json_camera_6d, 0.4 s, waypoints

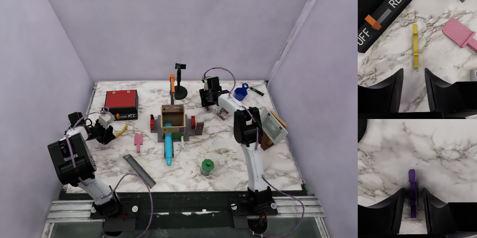R 162 -101 1199, -20 -11 97, 96 -23 17, 33. L -350 78 1025, 51 -13 85, 74 57 -36, 38. Camera 954, 2 -56 -83
{"right": {"position": [0.162, -0.101, 1.199], "rotation": [-0.203, -0.968, -0.150, 0.958, -0.228, 0.173], "gripper": 0.033}, "left": {"position": [-0.350, 0.078, 1.025], "rotation": [0.436, -0.815, -0.382, 0.743, 0.566, -0.358], "gripper": 0.038}}

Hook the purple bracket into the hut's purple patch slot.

{"right": {"position": [0.160, -0.101, 1.199], "rotation": [-0.204, -0.967, -0.153, 0.957, -0.229, 0.177], "gripper": 0.032}, "left": {"position": [-0.346, 0.081, 1.024], "rotation": [0.425, -0.818, -0.388, 0.732, 0.563, -0.383], "gripper": 0.038}}
